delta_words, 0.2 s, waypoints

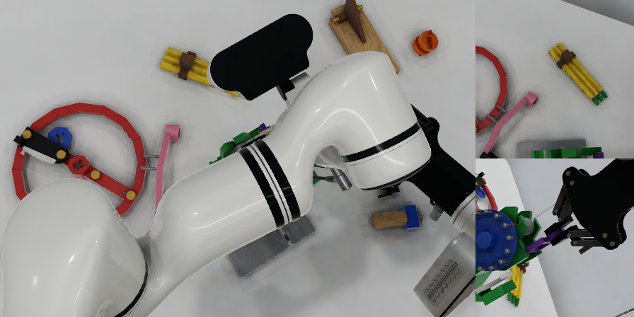R 157 765 254, -63 26 73, 23 -84 49, 48. L 39 767 240, -17 94 28, 85 0 53, 6. Camera 935, 0 96 27, 100 0 0

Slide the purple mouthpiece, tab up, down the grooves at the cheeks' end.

R right 1 down 1 tipaway 0 close 1 L down 14 tipaway 0 close 6
